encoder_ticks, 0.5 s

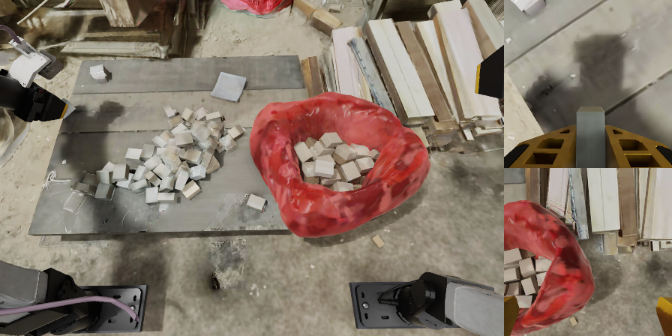R joints -12 77 99 -84 -6 -11, 276 -352 307, 49 1 -87, 1 -100 -1, 94. L joints 23 107 82 -48 22 52, 404 420 98, 40 -23 -89, -52 -86 -2, 16. Camera 52 0 548, 40 -1 -91, -1 -100 1
1908,2920,3170,1097,1976,1926,94,2314,3267,2984,1504,2300,2635,16

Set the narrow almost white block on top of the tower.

1908,2920,3170,1097,1976,1926,94,2240,3369,3149,1531,2197,2364,0
